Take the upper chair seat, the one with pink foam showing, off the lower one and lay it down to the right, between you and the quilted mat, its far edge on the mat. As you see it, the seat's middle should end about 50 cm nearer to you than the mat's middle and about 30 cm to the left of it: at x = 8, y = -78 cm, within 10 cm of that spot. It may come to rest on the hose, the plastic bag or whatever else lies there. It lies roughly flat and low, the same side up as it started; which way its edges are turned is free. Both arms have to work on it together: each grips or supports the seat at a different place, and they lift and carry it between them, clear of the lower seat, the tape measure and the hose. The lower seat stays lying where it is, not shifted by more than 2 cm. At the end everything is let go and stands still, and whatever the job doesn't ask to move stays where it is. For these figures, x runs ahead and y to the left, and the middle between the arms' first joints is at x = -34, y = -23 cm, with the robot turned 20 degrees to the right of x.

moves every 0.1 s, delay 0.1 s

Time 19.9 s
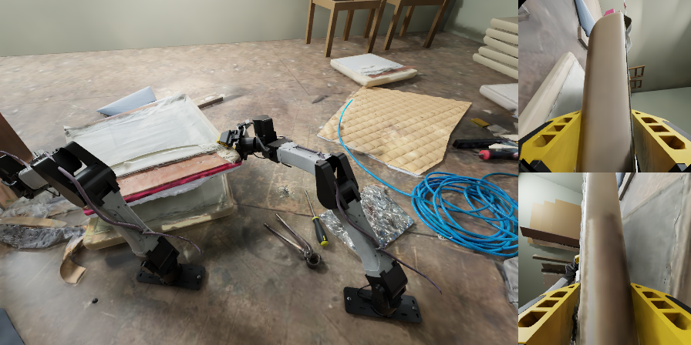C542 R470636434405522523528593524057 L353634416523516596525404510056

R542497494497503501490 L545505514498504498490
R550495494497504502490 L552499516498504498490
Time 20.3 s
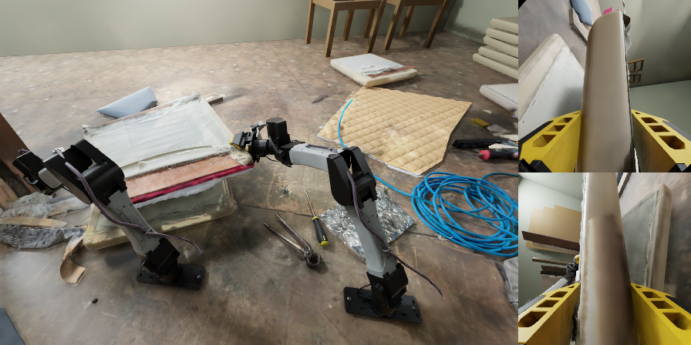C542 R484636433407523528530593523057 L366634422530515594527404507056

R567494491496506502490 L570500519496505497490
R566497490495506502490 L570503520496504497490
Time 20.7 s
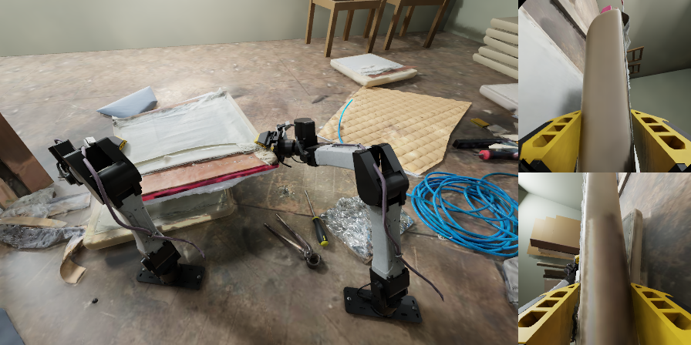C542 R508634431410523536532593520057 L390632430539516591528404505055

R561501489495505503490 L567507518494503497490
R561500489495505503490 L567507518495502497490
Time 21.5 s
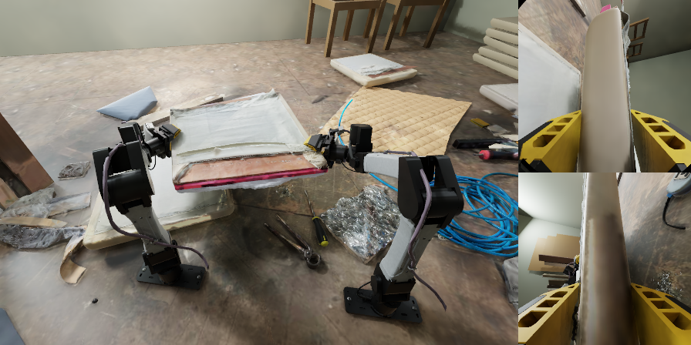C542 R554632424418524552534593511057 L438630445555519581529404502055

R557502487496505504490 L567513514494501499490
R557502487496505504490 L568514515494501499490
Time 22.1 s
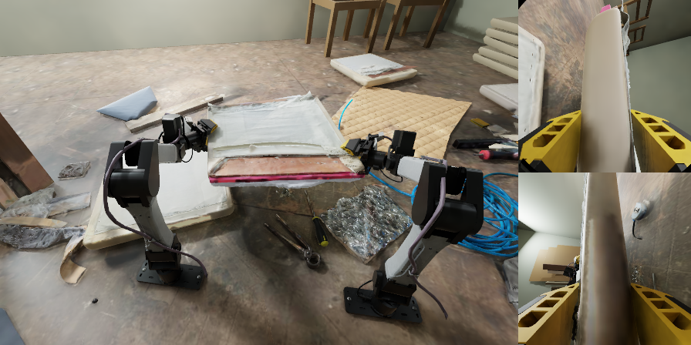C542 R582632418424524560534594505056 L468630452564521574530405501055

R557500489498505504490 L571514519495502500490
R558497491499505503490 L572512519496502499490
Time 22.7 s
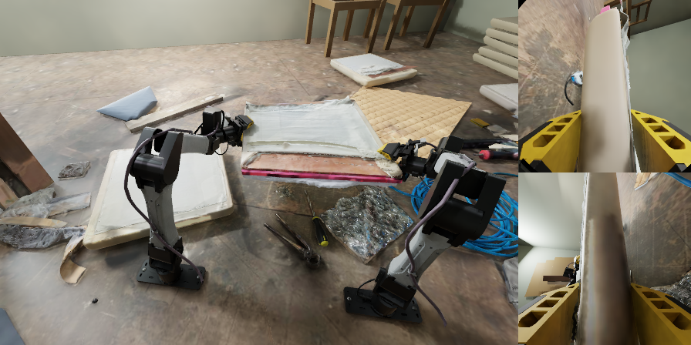C542 R612630410434528570536593496056 L505632460574523563529404500055

R560517494503503506490 L574522516498501502490
R559518494505503505490 L573521515500501502490
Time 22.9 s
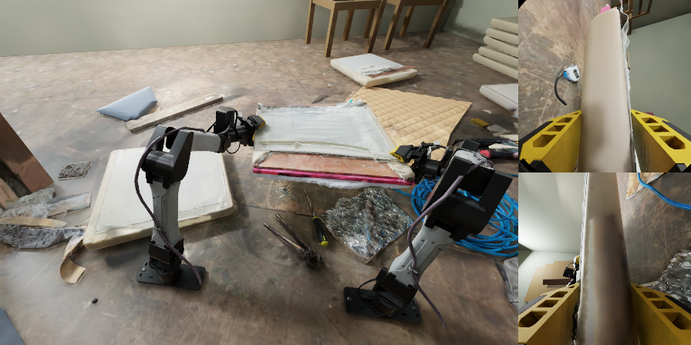C542 R620632408436530571535593492056 L514635461576525560529404502055

R558519493507503505490 L572520515502501502490
R556520493508503505490 L571519514503500502490
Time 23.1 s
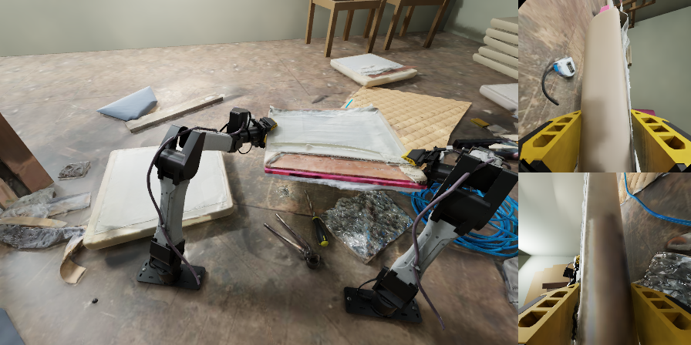C542 R632634405439531573535593489056 L529639463579526555530405501055

R554523493508503505490 L569523515502499501490
R552526494507503505490 L567527515502498501490
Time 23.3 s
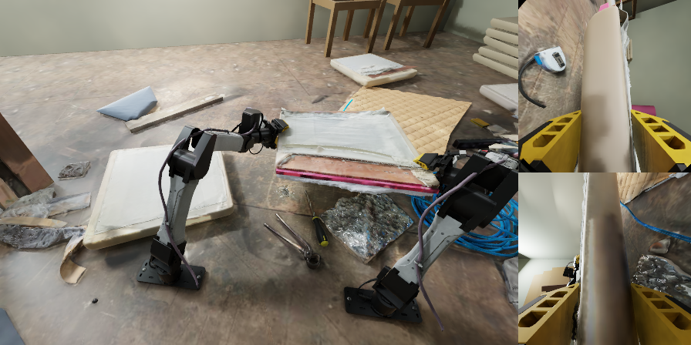C542 R639636403441532574535593489056 L538641464581525552530404500055

R548530495506503505490 L563534515500497501490
R546533495505504506490 L560541513499497502490
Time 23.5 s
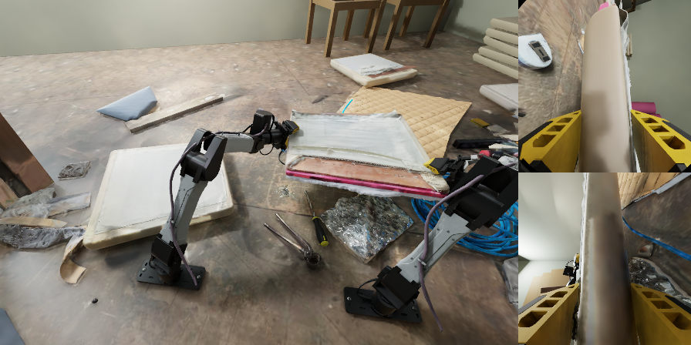C542 R647639401443532575536593488056 L548644466584525549529404498055

R539536496503504506490 L551547511497496502490
R533538497502504506490 L544551510496495502490
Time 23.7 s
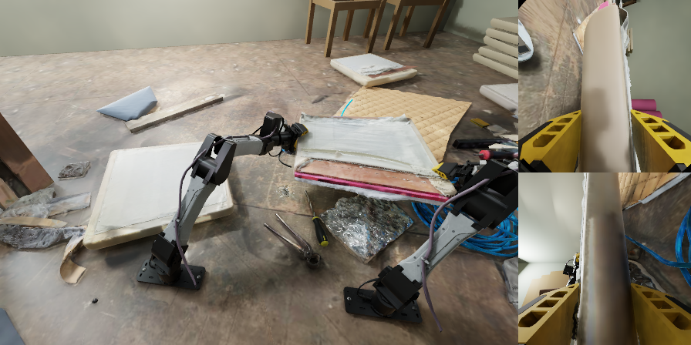C542 R655645400445533577536592486056 L559651467586525545529404498055

R522538500501503507490 L529553508495493502490
R515537502501502507490 L519552507495492502490
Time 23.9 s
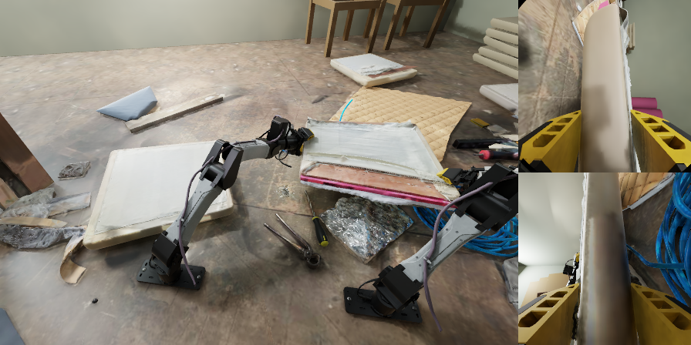C542 R658649399446535577536592484056 L563656468586526543529404500055

R508534504502501507490 L510547507496491502490
R504531505503501507490 L506541508497490502490
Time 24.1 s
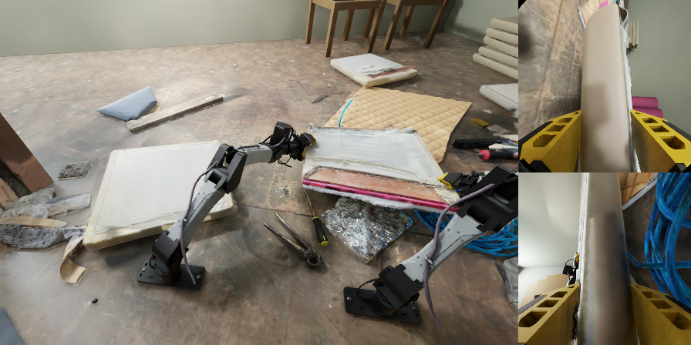C542 R660653399447537576537591481056 L564663467587527542529404503055

R502527504504501508490 L503533507499490502490
R499526503504500509490 L502528508500490502490
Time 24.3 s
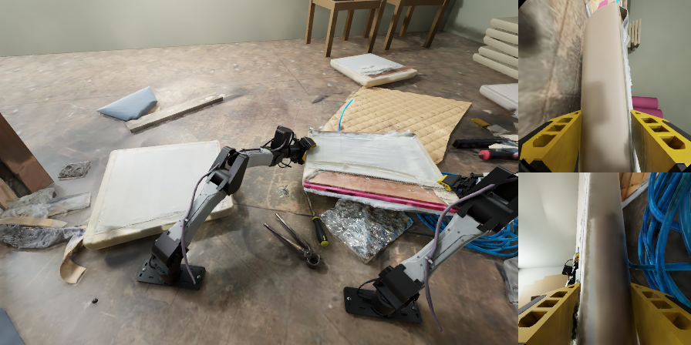C542 R661654399448539576539590481056 L565666467587528541529404504055

R497526503504500511490 L500525509500490503490
R497525502504500511490 L500523509500490503490
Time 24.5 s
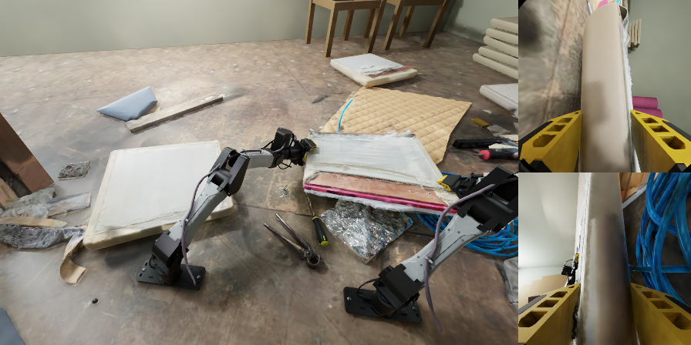C542 R661655399448539576539590481056 L565667467587527541528404504055

R496522502504501511536 L500520509500490503528
R496518502505501511536 L500516509501489502528
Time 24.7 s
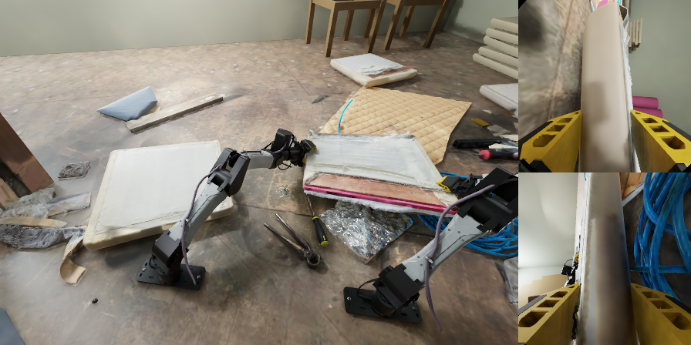C542 R662657400448539576542589482063 L565669467587528540529404503060

R495514501504501513527 L499512510500489502522
R495513497499504519500 L494519513493485502500
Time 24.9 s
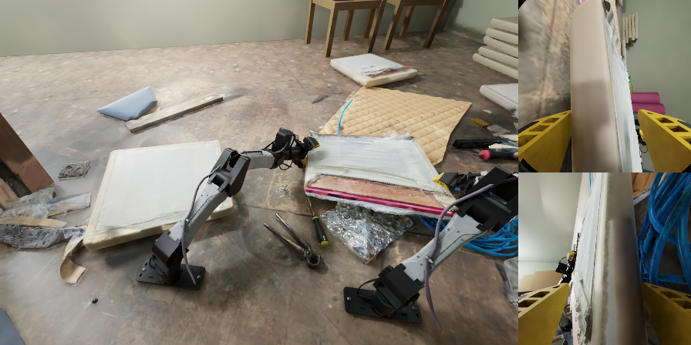C542 R661657401448539576548587488091 L567666466588525539530405495082

R501513497499506520500 L489519514491485501500
R506512497499507521500 L484518515491485500500
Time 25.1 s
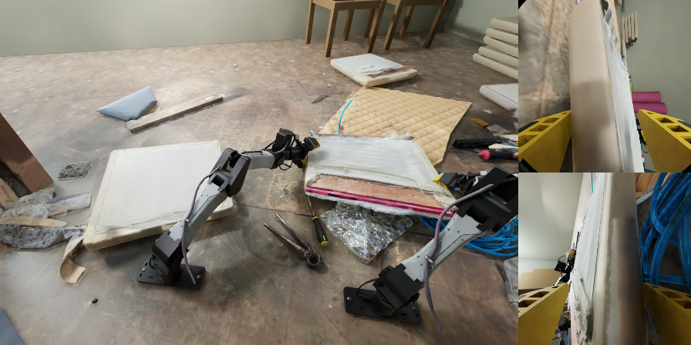C542 R661657400447539576549587489091 L567666466588525539530405494082

R515511495499510520500 L474518516491485500500
R525511493500512520500 L465517517490485501500
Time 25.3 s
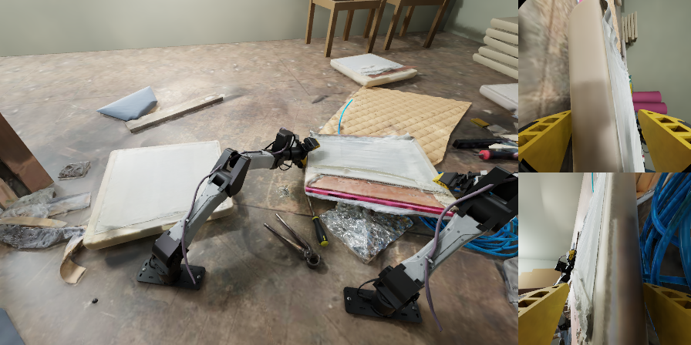C542 R662655401448538576549587491091 L567668464589525538529405493082

R535512489501516520500 L449510520489484501500
R546512484502519521500 L435504526490482501500
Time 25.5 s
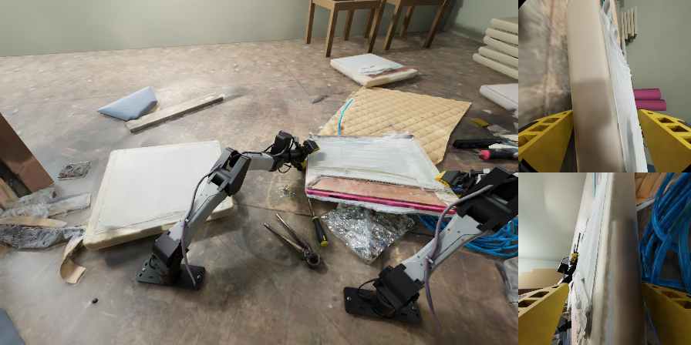C542 R664654401450537578550586492091 L566668461590525535529405492082

R548503478502522519500 L427495529491480503500
R544504474500522518500 L419494533490478507500
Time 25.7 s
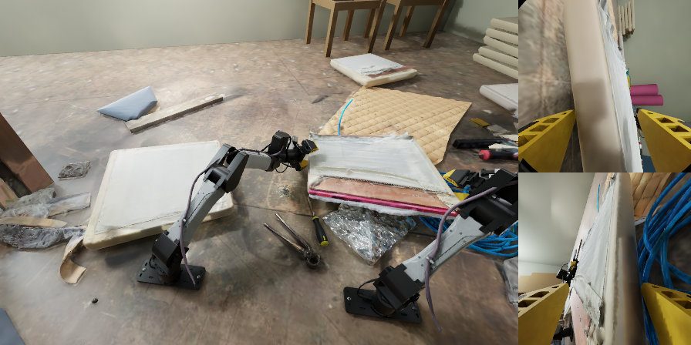C542 R676649400460529587555584497091 L559658459592521532526404488082

R527499470495520518500 L422495530490476511500
R513490467493518518500 L429501523488476514500
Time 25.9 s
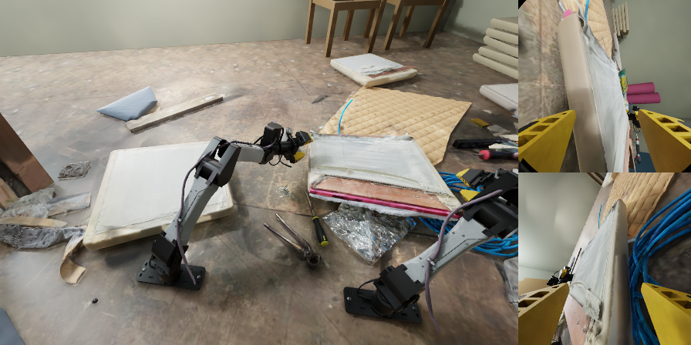C542 R680645398467527590558581497091 L553650459592521533527405486082

R505486466492515518500 L440501517488477515500
R503489467492513518500 L446497514489477514500
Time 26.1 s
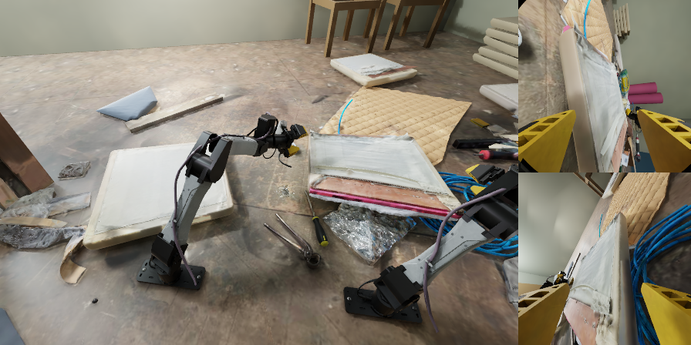C542 R680632394473526593563578496091 L548640456591526533532406486082

R502500469491511521500 L450500518489476512500
R502507472490510522500 L452505521489475510500
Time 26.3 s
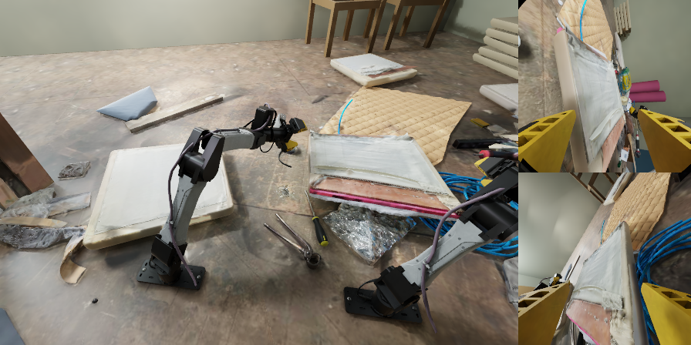C542 R679626392475526593563577495091 L547632453591527532533407483082

R506515477491509522500 L456520526487475509500
R509515480492508518500 L459532530485474509500
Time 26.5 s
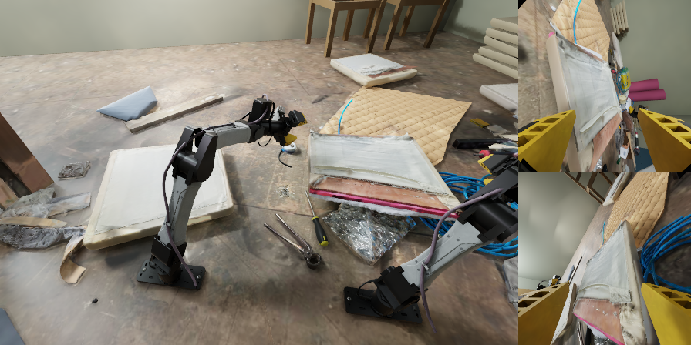C542 R677623389476527593560580493091 L545624450591526533533408481082

R511521483492507518500 L462544534484474509500
R512526486492507517500 L464549537484474509500
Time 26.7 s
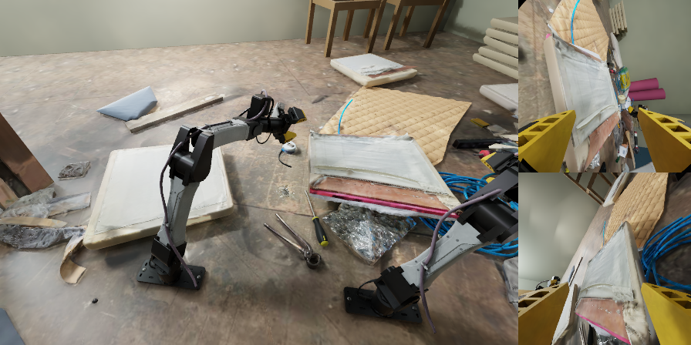C542 R676621388476527593560580492091 L544624449591527532534408481082

R513530488492507517500 L465549538485474508500
R513532488492507518500 L465548538485474508500
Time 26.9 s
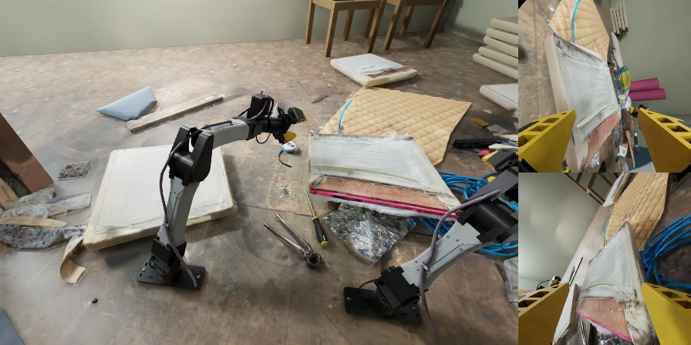C542 R676621388476527593560580493091 L544624449591527532534408482082

R513532488492507518500 L465548538485474508500
R513532488492507518500 L465548538485474508500
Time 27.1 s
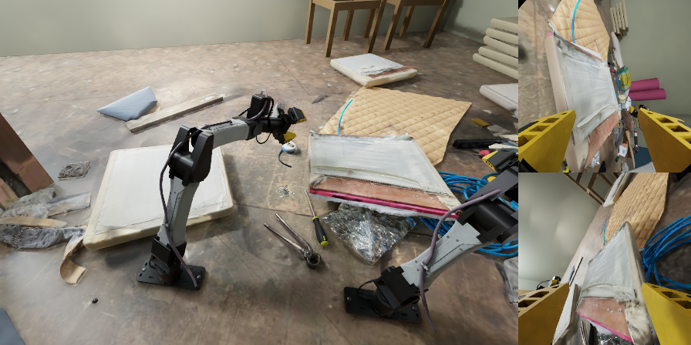C542 R677621387477527594560580491091 L543625450590529533535408484082

R511531490492506518500 L467545536486475507500
R508530495493504516500 L474537531489477506500
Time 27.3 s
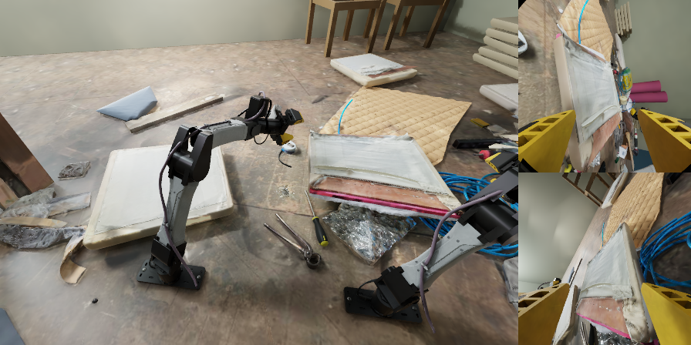C542 R679623385478529593555582488091 L539630453587532537538408491082

R505526499495503513500 L483526525492481505500
R503516500497502508500 L489519519495485504500
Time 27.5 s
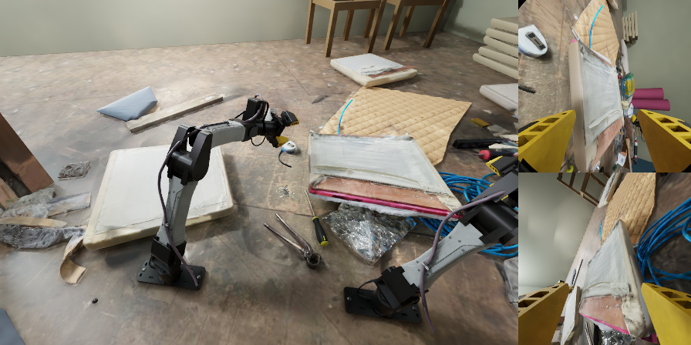C542 R680627385478530593550585485091 L537632455585535540539408496082

R500507499499501505500 L492515516498488504500
R500503500 L494514514499490504500
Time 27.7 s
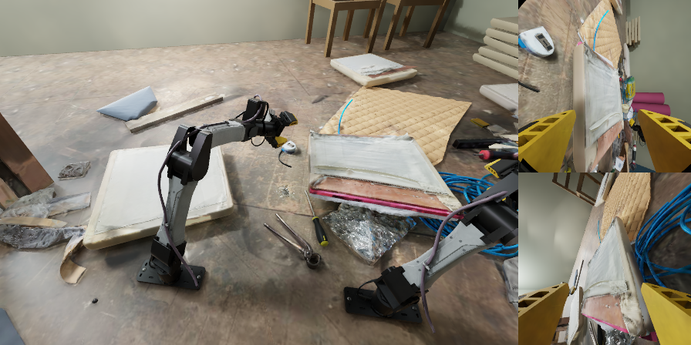C542 R679628385478531593547587483091 L536632456583536543540408500082

R500503500 L495512511500493503500
L497511508500495503500
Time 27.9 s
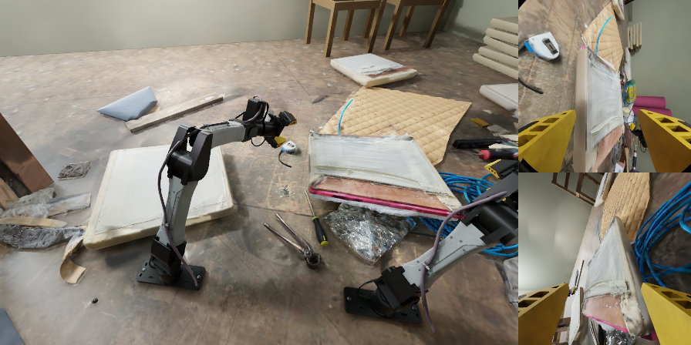C542 R679628385478531593546587483091 L536634457581537546541409501082

L499506504500498502500
L500502502
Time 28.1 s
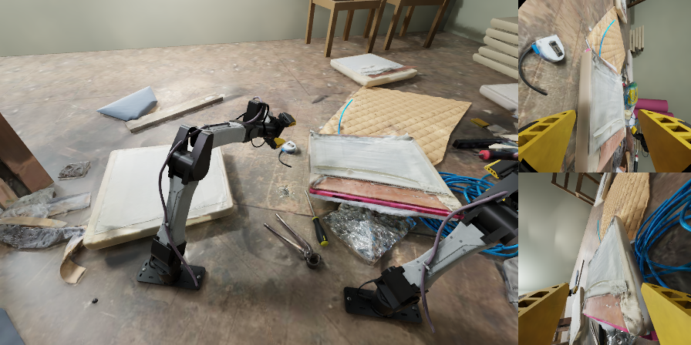C542 R679629385478531593546587482091 L535636458579538547542409503082

hold
L501497499
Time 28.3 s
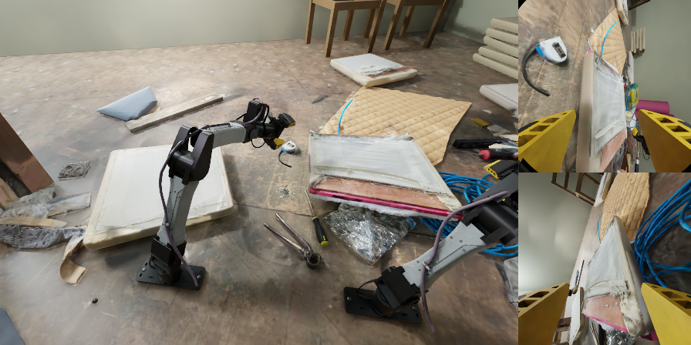C542 R679629385478531593546587482091 L535636459579539547543410503082

L501497499
L501497499
L501497500
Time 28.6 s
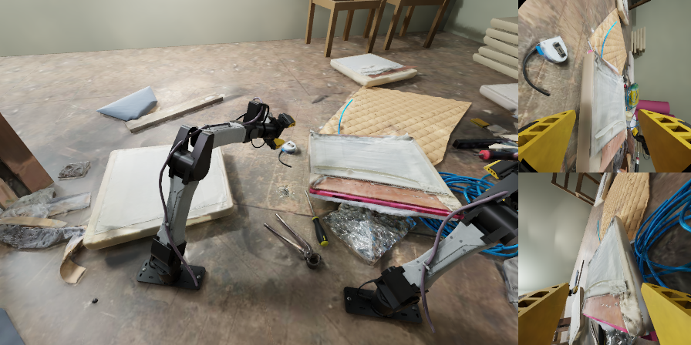C542 R679629385478530593546587483091 L535636459579539547543410503082

L501497500
L501497500
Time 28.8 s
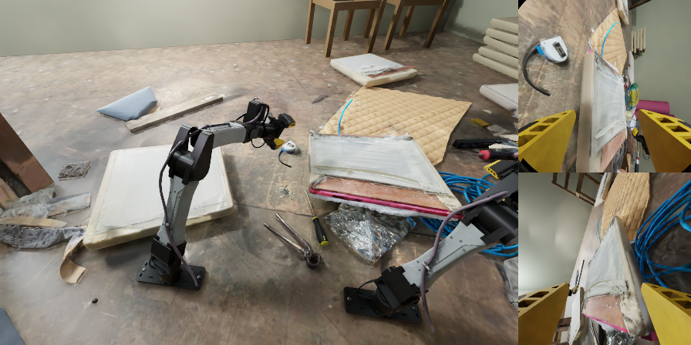C542 R679629385477530593546587483091 L535636459579539547543410503082

L501497500
L501497500
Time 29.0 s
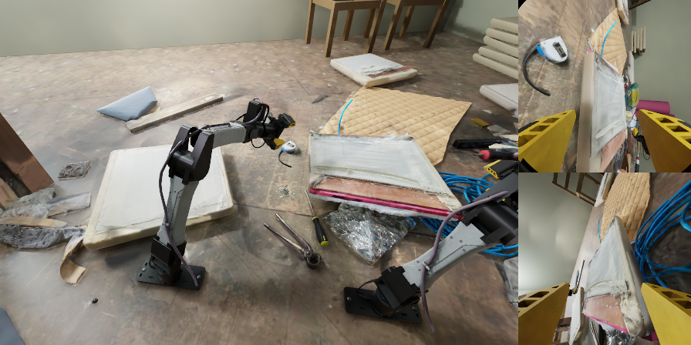C542 R679629385477530593546587483091 L535636459579539547543410503082

L501497500
L501497500
